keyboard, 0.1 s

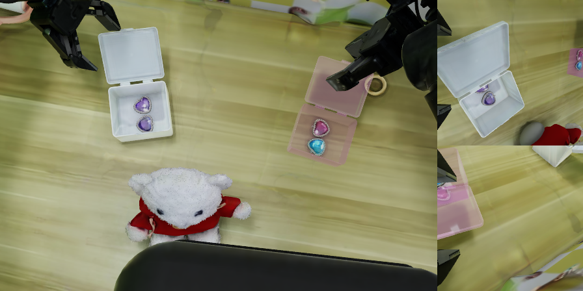R 205 832 260, -51 85 -11, 49 40 77, 78. L -193 828 292, 48 79 -37, -38 -19 -90, 77. Camera 920, 0 99 15, 100 0 0

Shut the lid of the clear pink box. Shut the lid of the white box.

R> a3 f9 s4 x1 L> d1 r1 s3
